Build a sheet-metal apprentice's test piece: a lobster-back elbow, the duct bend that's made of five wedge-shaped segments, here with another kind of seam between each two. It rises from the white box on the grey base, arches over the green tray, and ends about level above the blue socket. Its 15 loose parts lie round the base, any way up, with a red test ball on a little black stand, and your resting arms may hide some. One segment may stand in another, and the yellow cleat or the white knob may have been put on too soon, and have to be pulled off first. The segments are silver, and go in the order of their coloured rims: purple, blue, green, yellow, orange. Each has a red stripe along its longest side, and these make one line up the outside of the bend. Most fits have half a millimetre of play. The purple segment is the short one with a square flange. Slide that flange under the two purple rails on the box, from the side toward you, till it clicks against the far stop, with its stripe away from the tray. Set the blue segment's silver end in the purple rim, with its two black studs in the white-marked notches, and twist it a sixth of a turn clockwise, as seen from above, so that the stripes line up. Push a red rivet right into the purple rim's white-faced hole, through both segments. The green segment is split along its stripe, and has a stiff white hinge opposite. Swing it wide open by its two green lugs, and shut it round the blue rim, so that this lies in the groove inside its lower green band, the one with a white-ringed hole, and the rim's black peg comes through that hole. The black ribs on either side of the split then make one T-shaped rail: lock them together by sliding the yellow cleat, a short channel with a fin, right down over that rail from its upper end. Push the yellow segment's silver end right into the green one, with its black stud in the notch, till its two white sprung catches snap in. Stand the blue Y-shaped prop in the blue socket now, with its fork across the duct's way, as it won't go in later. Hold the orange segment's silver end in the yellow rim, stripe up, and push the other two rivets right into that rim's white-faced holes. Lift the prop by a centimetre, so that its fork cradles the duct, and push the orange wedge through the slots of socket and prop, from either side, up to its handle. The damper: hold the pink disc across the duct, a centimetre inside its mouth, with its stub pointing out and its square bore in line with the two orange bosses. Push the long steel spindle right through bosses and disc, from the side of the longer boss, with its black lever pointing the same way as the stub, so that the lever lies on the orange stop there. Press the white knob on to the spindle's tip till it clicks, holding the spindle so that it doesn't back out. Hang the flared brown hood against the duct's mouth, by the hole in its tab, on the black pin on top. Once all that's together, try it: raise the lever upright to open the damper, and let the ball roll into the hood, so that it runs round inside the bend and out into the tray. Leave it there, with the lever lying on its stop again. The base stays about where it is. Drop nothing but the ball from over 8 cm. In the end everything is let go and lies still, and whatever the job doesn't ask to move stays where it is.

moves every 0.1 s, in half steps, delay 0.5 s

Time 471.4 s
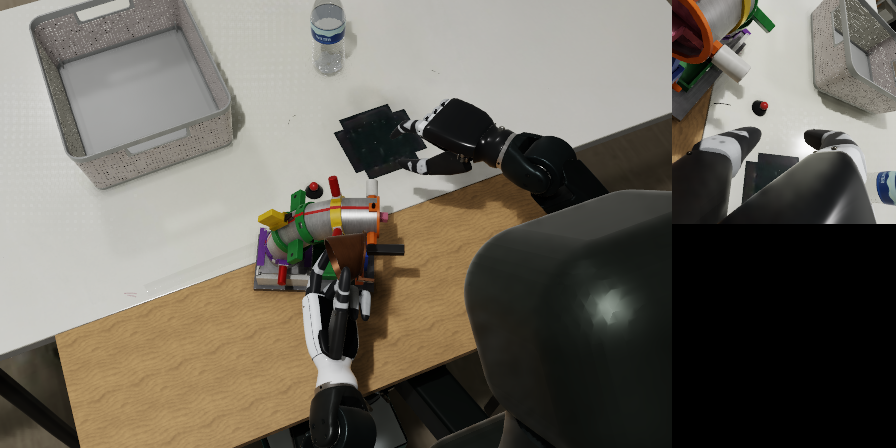C561 R524731408421560514467439572032e610734351 L501719353505429570471566569070e483763256

R447556519482508501500e428506501
R443558511482506501500
R438558505483506504500
R441552502486506503500
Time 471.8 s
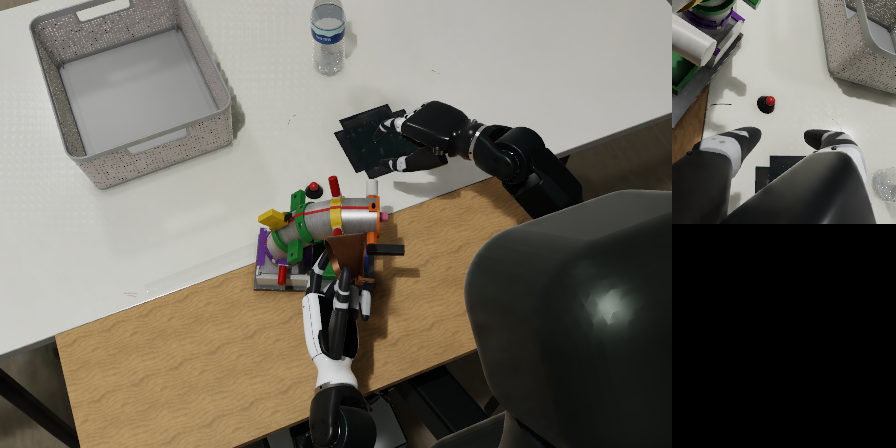C561 R517743415424564508470454584032e599733354 L501719353505429570471566569070e483763256

R456534497490502503500
R462526493
R466522494
R468526493498500499500
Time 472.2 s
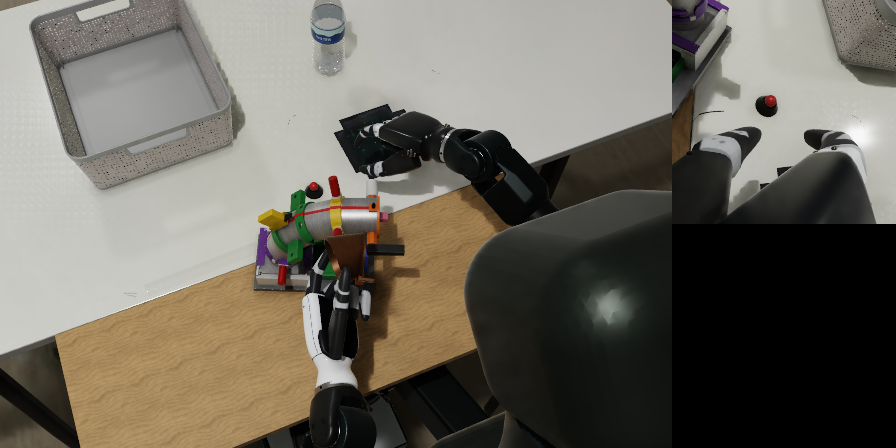C561 R510753419424564506476463590032e590734354 L501719353505429570471566569070e483763256

R470520494
R474516494
R480512496
R482510497498500499500
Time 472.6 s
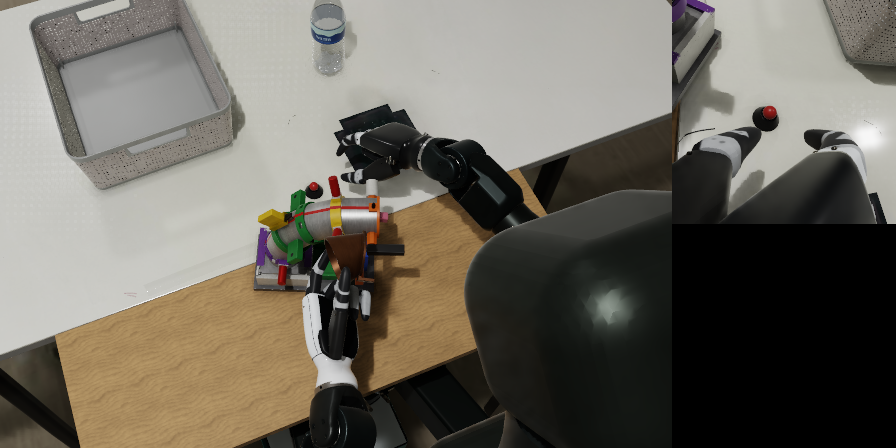C561 R503760419422563504479468592032e582734353 L501719353505429570471566569070e483763256

R484510498
R484508498
R484508496
R488506497
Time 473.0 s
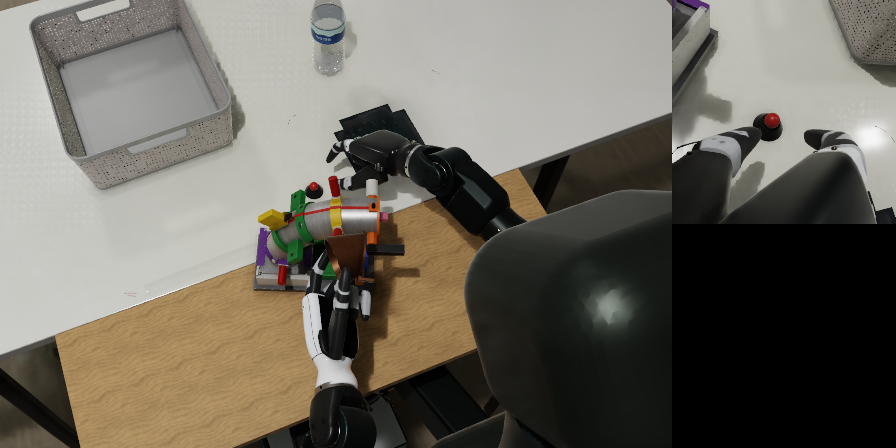C561 R499764419422563504479469593032e578734352 L501719353505429570471566569070e483763256

R493502497
hold
hold
hold
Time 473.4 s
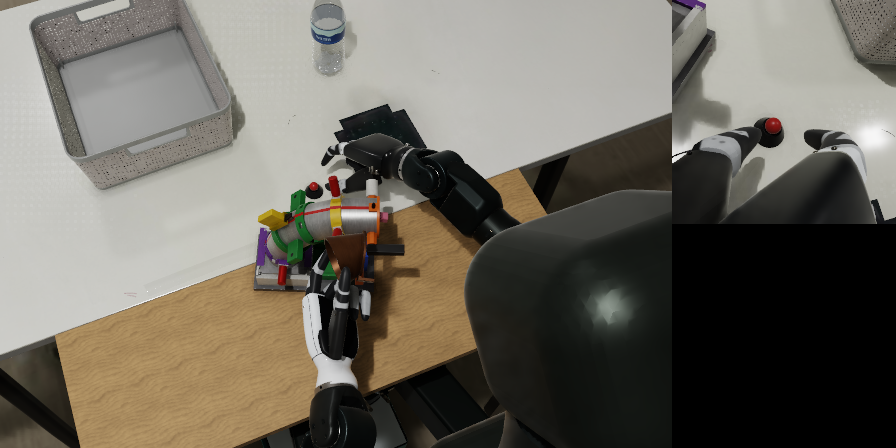C561 R497766418422563504480470593032e575733352 L501719353505429570471566569070e483763256

R496506500
R492510499
R490512498
R491508496
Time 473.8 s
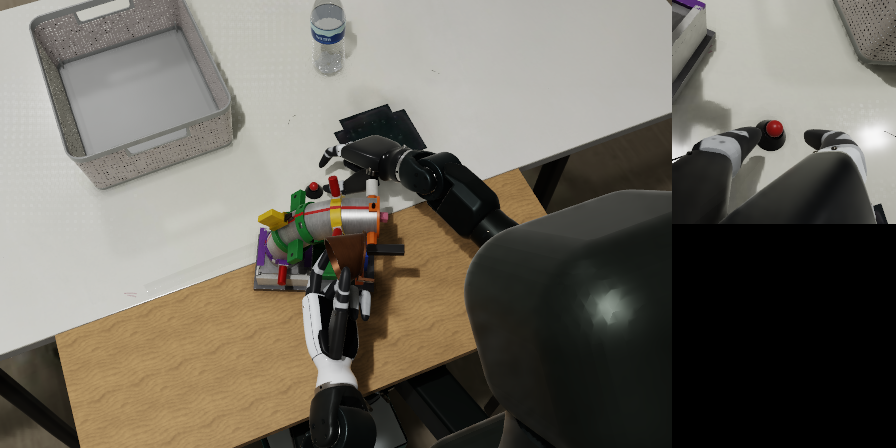C561 R496767418422563504480470593032e574733352 L501719353505429570471566569070e483763256

R493508497
R490510498
R490514498
R493508497
R490506498
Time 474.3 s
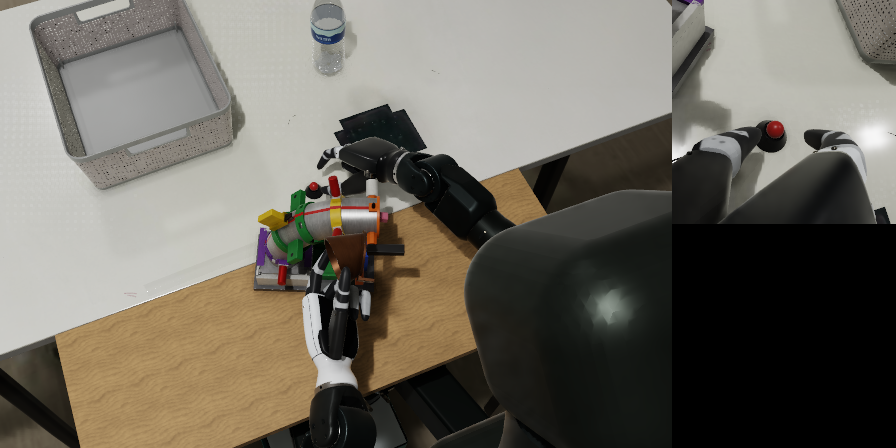C561 R495769418423563504480470593032e573733352 L501719353505429570471566569070e483763256

R490510498
R488512497
R491508496
R493508497
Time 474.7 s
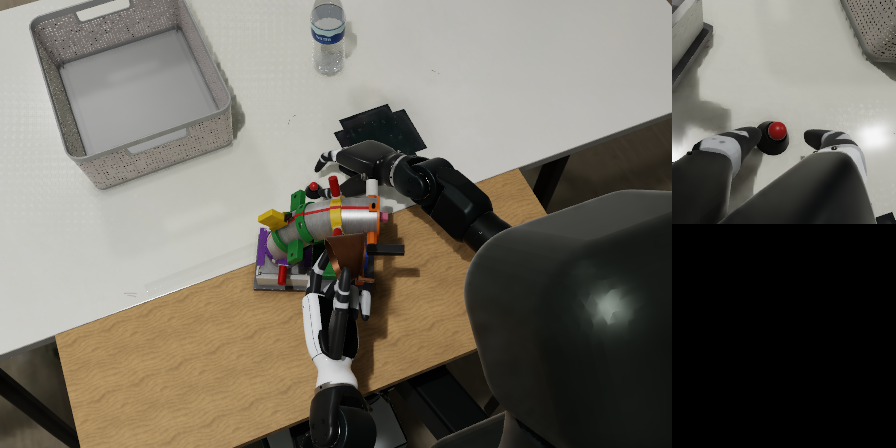C561 R494771418423563504480470593032e571732352 L501719353505429570471566569070e483763256

R492508499
R490512498
R490508498
R494502498
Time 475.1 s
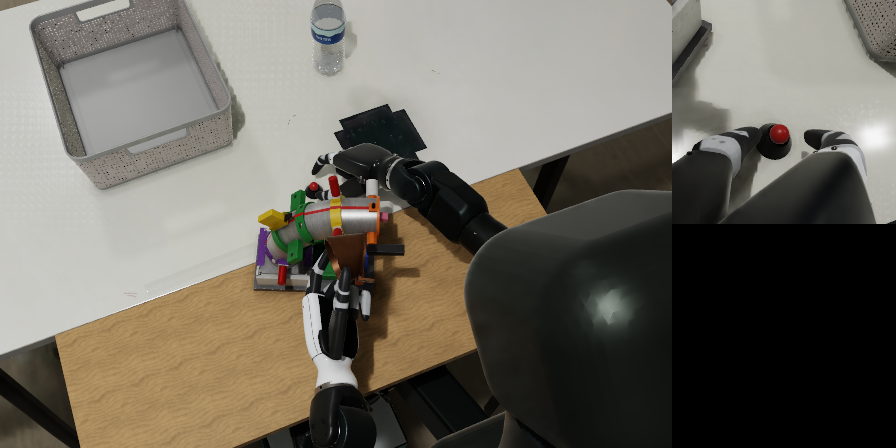C561 R492773418423563504480470593032e570732352 L501719353505429570471566569070e483763256

R496498498
hold
hold
R500500500499500497467
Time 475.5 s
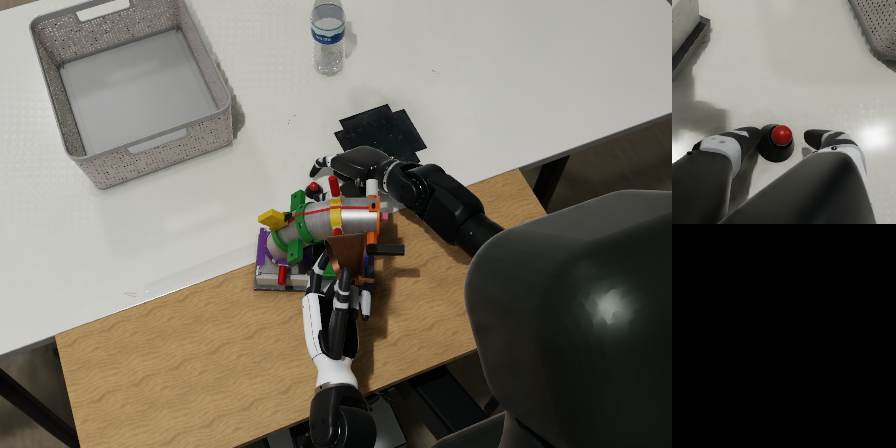C561 R491775418423563504480470593032e568731352 L501719353505429570471566569069e483763256

R500500500499500497467
R500500500500500500492
R503504499498500499493
R503504499498500499493
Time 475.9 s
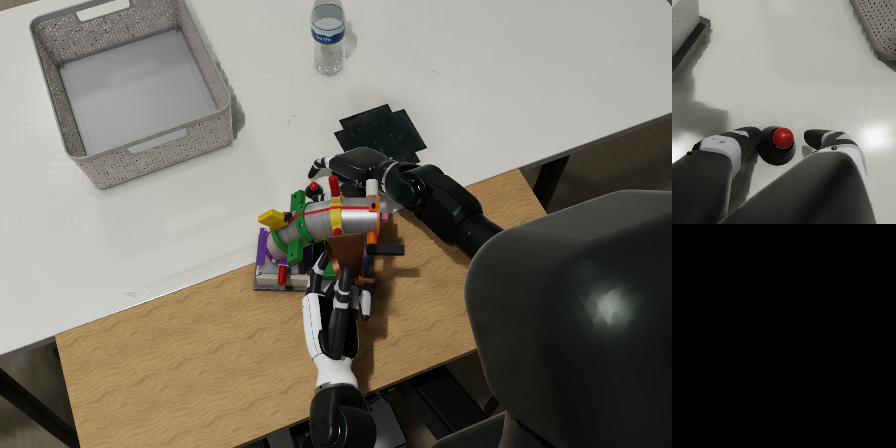C561 R491775417423563504480470593032e567731352 L501719353505429570471566569069e483763256

hold
hold
hold
hold
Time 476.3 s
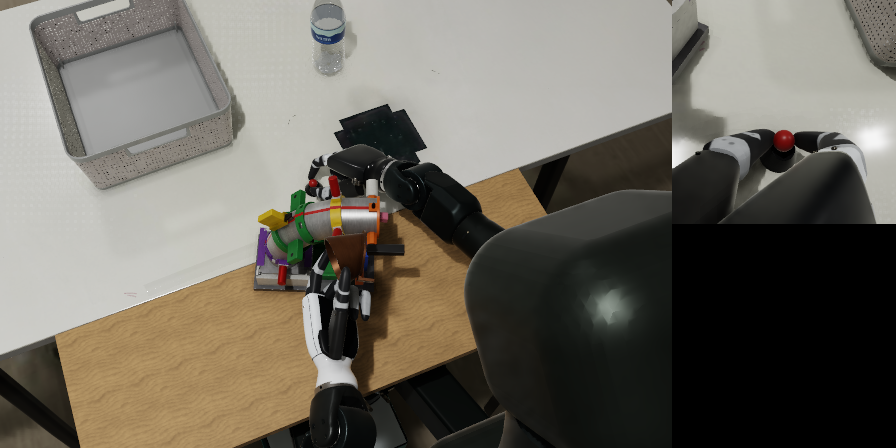C561 R490774418422563504479468593012e567730352 L501719353505429570471566569069e483763256

hold
R503484503
R507468505
R514458508
R523456514
R531462515
R531462513
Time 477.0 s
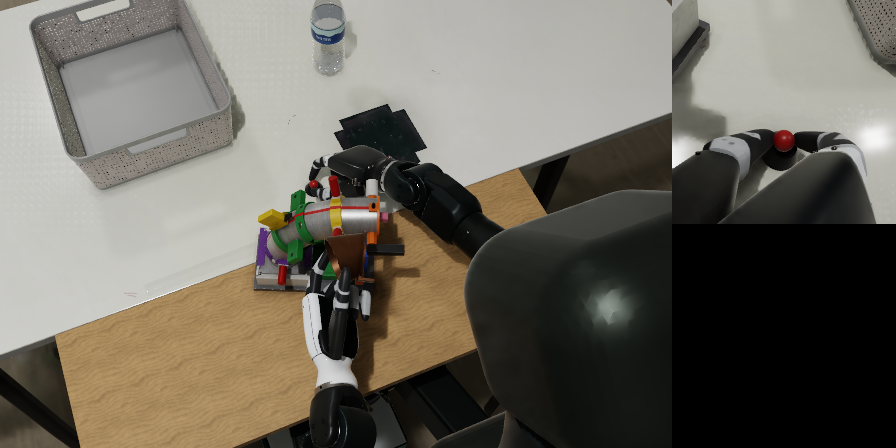C561 R490774417423564503479470593012e567730352 L501719353505429570471566569069e483763256

R521474511
R512488507
R507500505
R504500502
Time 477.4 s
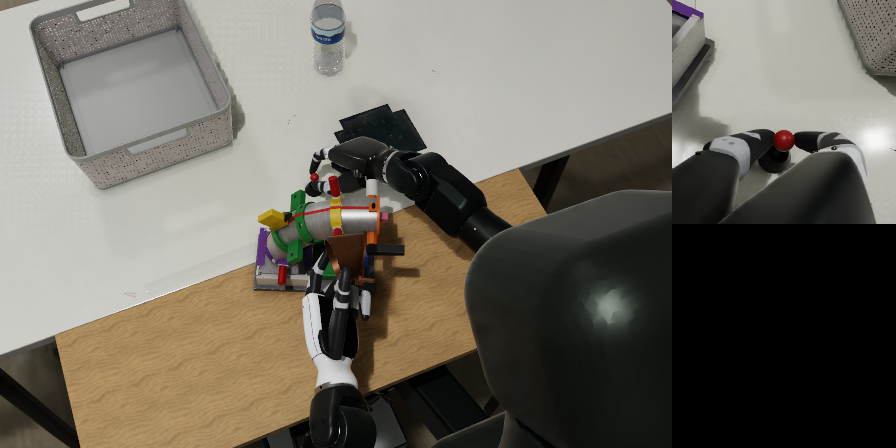C561 R491767417423564502477470593012e570731353 L501719353505429570471566569069e483763256

hold
hold
hold
hold
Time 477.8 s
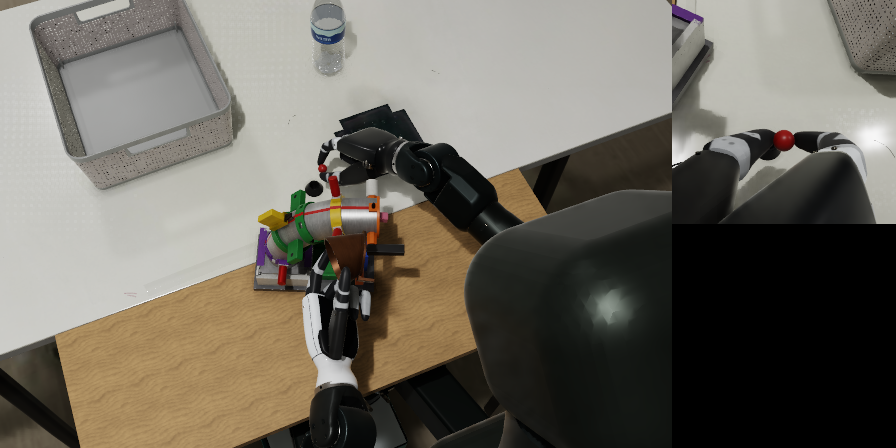C561 R494763419423564503478469592012e573731353 L501719353505429570471566569069e483763256

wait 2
R535474510502502501493 L522472489501502503490
R570450520501502503493 L543446479504506506490
R587444520505504509493 L551440486513512510490
R587454514508506512493 L549452503519516512490
R579468498506504511493 L542468513520516515490
R575474492504502510493 L543472516519516517490e458486545
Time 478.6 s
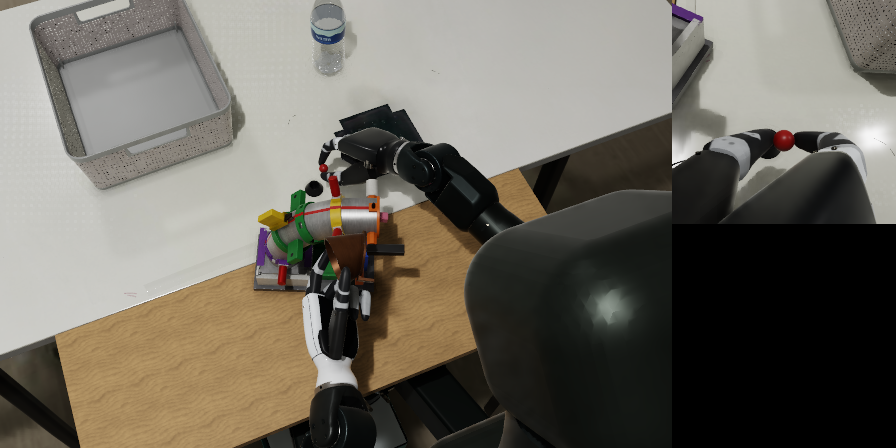C561 R495762419423564503478470593012e575731354 L501719353505430571470567568069e483763256

R573470491506502511493 L545474516517516518490e455482553
R574468494506504511493 L550470516518516520490
R573468491506504511493 L551470512518516518490
R571468490506502511493 L552472510519516517490
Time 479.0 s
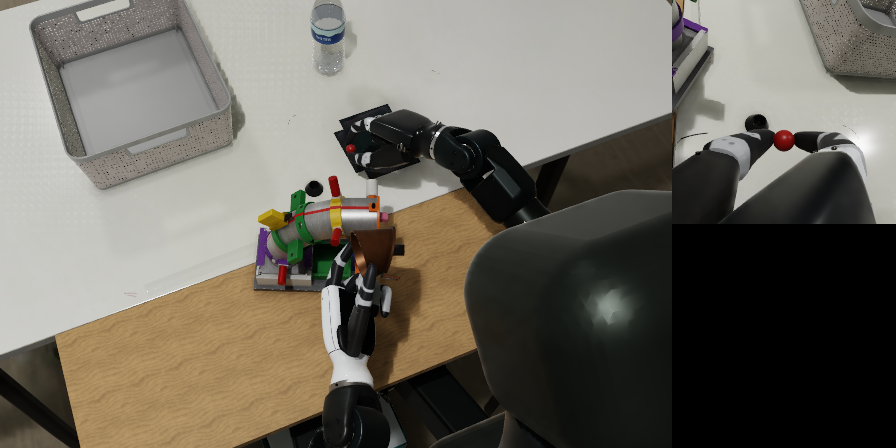C561 R509750420417556506483464592012e588734353 L512709352517424563472558577069e482762262

R569468489506502511493 L550474510519516517490
R569468489506502511493 L550478510517516518490e474476552
R569466489506502511493 L551478508517516518490e474472552
R569468489506502511493 L552478504518516518490
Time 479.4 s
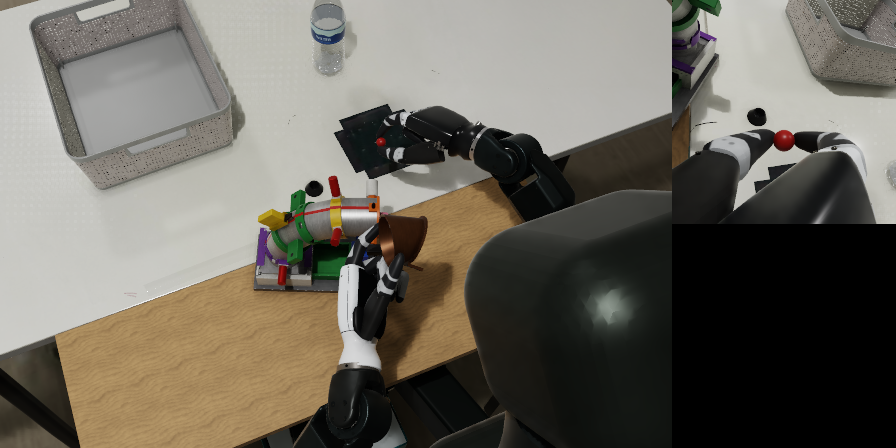C561 R522742419412547510488459591012e600738349 L520705355532421553474546585069e477759270

R567466489506502511493 L549482503518516518490
R567466489506502511493 L549486501516516519490
R567466491506502511493 L549486503516516519490
R567466491506504511493 L549488501516516519490
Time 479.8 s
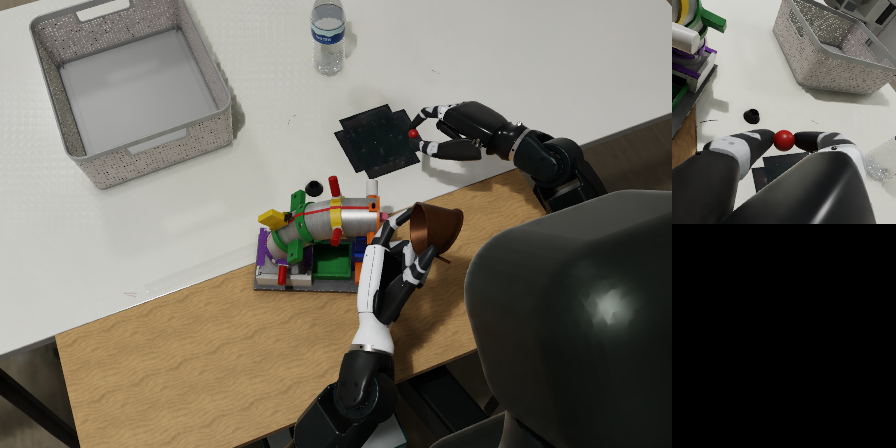C561 R534734417408538513494455589012e609740345 L531702357546421540480534592069e474756279

R567466491506504511493 L548492500516516519490
R563466489506502511493 L546494497514514519490
R565466490506502511493 L545496497514514519490
R565464490506502511493 L545498497515516521490
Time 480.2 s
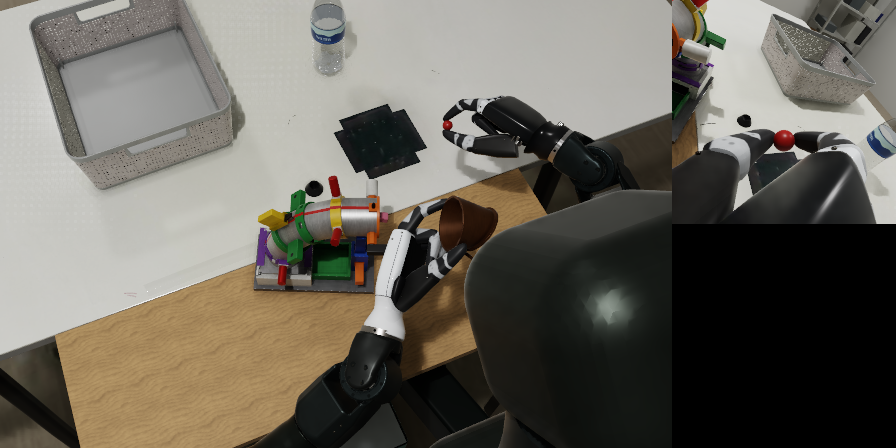C561 R547726415405527516501452588012e617741341 L540699357559424526487522597069e472752286

R563464489506502511493 L545500497515516521490
R538482492505502504493 L549504496516518524490
R515498495 L557508493518520529490
R501504498 L555512492519522532490
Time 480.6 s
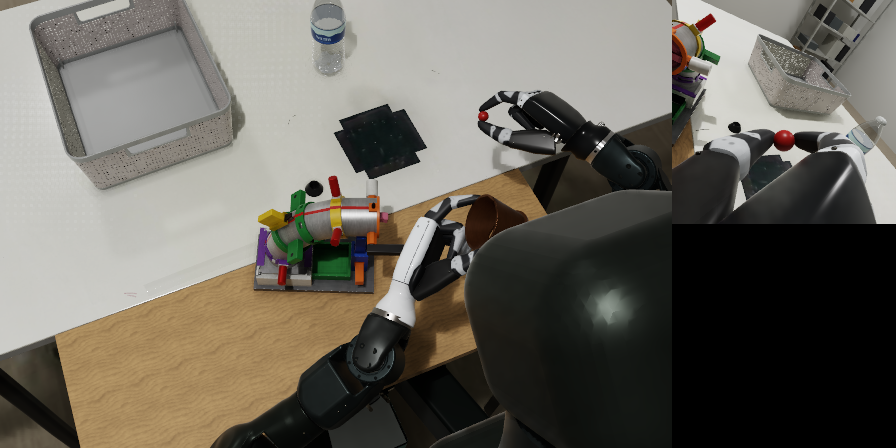C561 R557719414403518518507449586012e624741338 L548699357569429514493514599069e470748292

L552514493519522532490
R496502498 L548520494518522531490
R496502498 L544522494518520531490
L539526494517520533490
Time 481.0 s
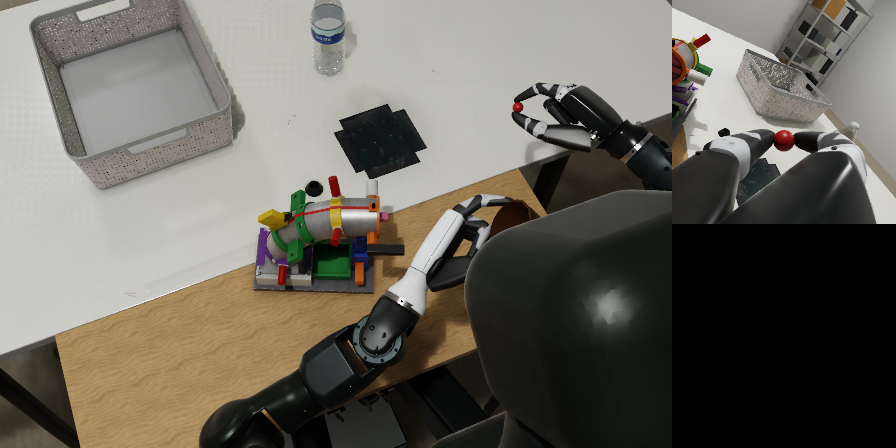C561 R567712413403512521512447584012e629740335 L557700356580440499504504600069e469742300

L536528495516520535490
L529530499516520535490
L525532502516518535490
L517534505516518535490
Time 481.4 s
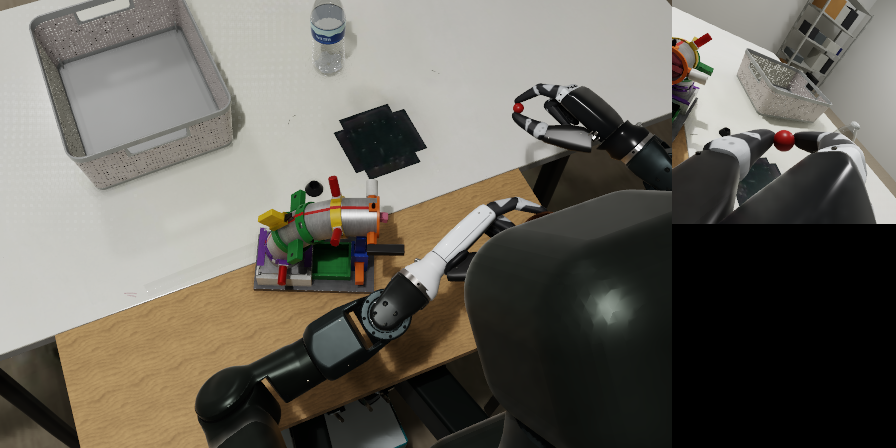C561 R567713413403512521511447584012e629740335 L567705354590460481519496598069e469733308

L514534503515518537490
L508534507515516537490
L504536510515514538490
L497536514513514538490
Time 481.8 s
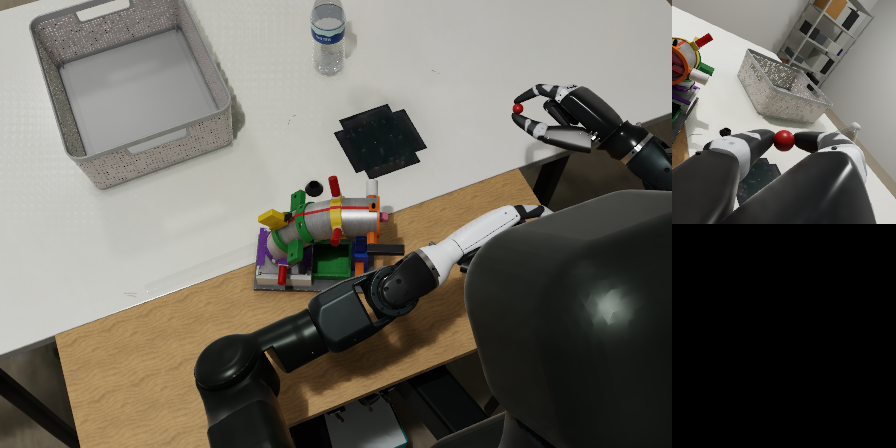C561 R567713412403512520511447584012e629740335 L573712353592484466534493594069e469724316

L491534516513514538490
L485532522512512539490
L480530522512510539490
L474526526512510539490
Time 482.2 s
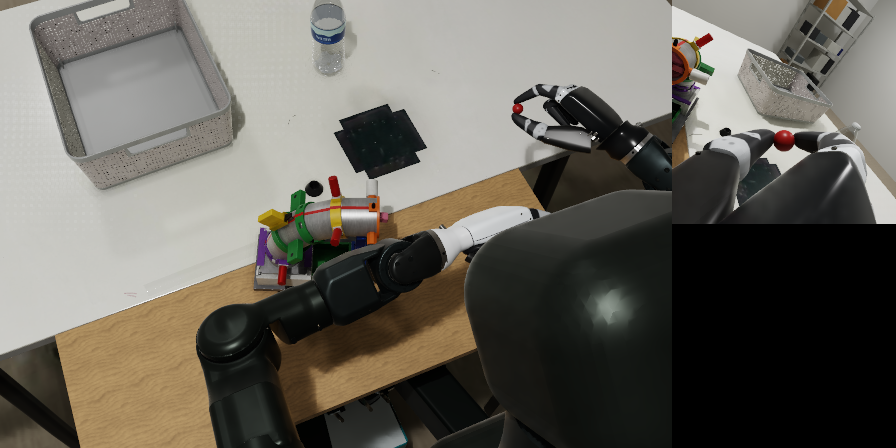C561 R567713412403512520511447584012e629740335 L575720354588510454546495589069e471713322

L469524528510508539490
L465520533511506541490
L460516533511506541490
L455508536509504541490
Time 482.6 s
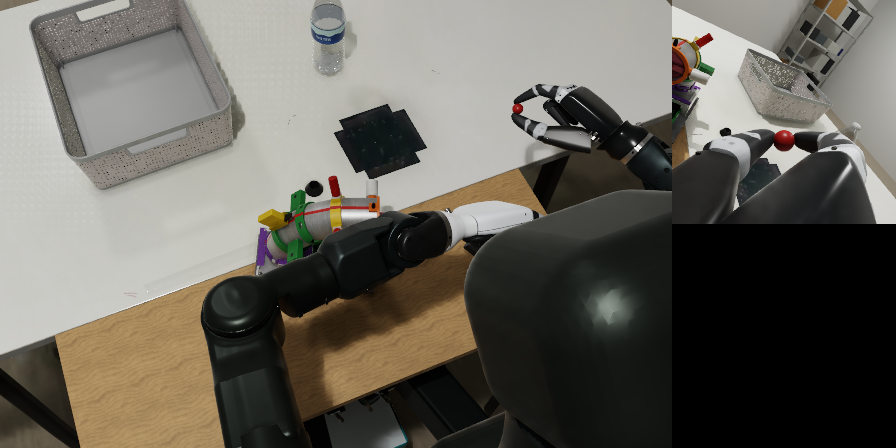C561 R567713412403512520511447584012e629740335 L573728357578535448554503584069e473702326

L450504538509502541490
L447498541511502541490
L444492542511500541490
L440484540509498541490
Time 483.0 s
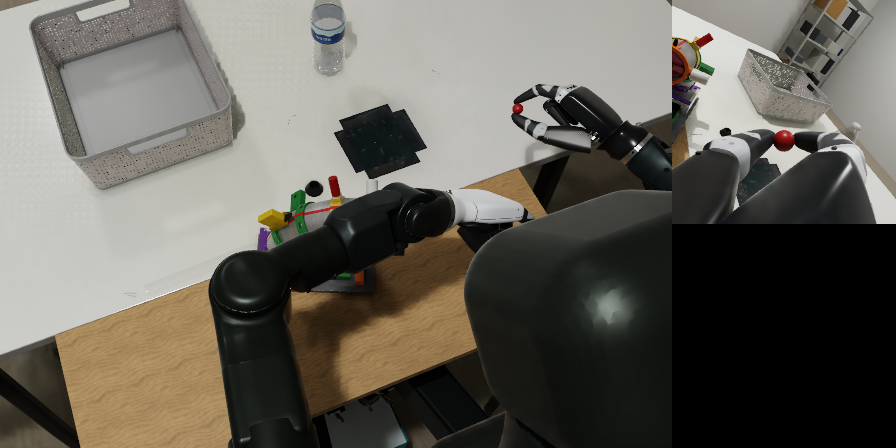C561 R567713412403512520511447584012e629740335 L566734361562557447557513581069e476692329

L438478540509496541490
L463482528507498525490
L466480525506496522490
L459482522505496526490
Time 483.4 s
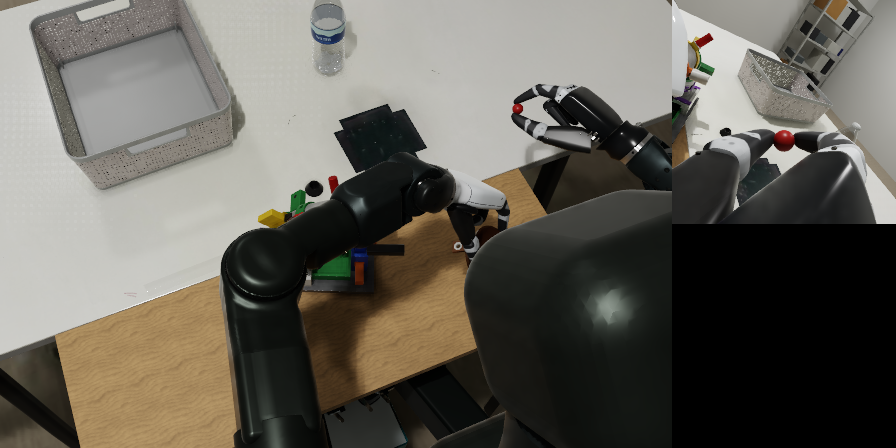C561 R567713412403512520511447584012e629740335 L554736369540577450552526581069e481680331

L460480523506496526490
L468480519506496518490
L473486513504498512490
L474490511503498510490
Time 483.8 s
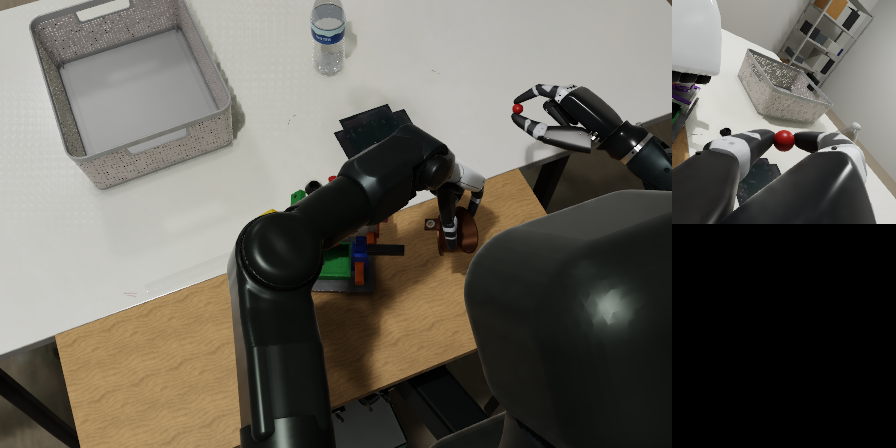C561 R567713412403512520511447584012e629740335 L546734374526584453545533583069e485672331

L478490511501498507490
L482492508502498505490
L482492508502498505490
L482492508
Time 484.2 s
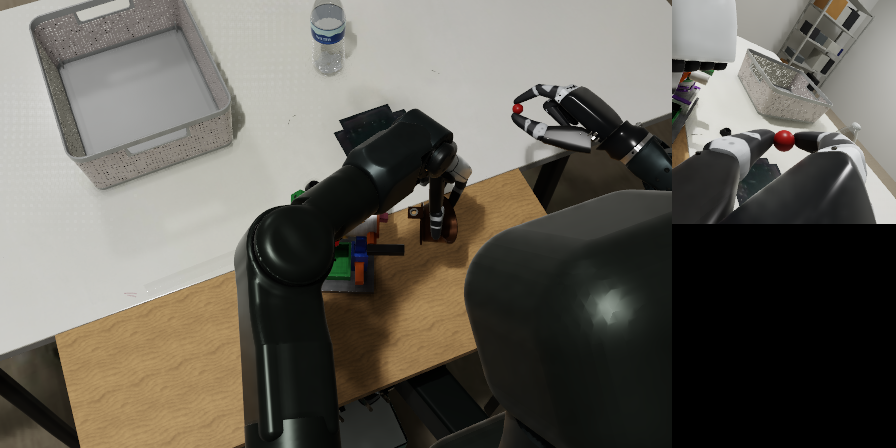C561 R567713412403512520511447584012e629740335 L539731377515588455538536585069e487668331

L484492507502498505490
L484494507502498505490
L490496504
L494496504
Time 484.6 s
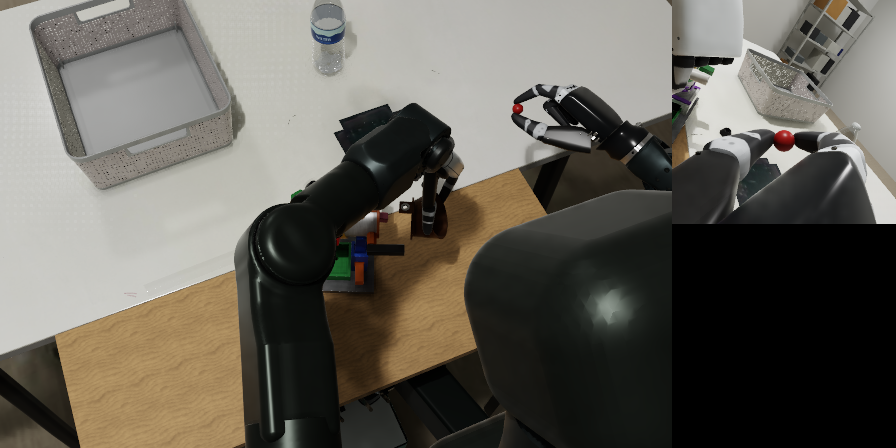C561 R567713412403512520511447584012e629740335 L536730378512589456536537585069e487666331

L495496502
L497498503
L497498501
hold
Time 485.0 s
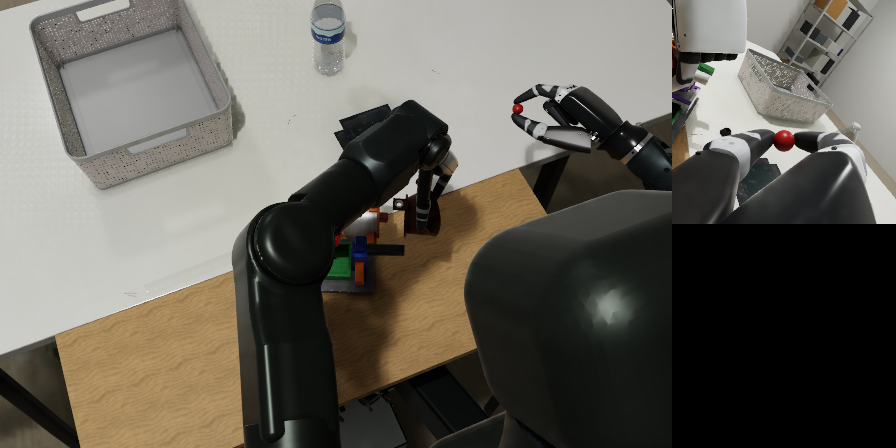C561 R567713412403512520511447584012e629740335 L533729379510590457535538586069e487665330

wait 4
L493502501
L488502502
L484504502
L489504500
L490504498
L489504500499500497490
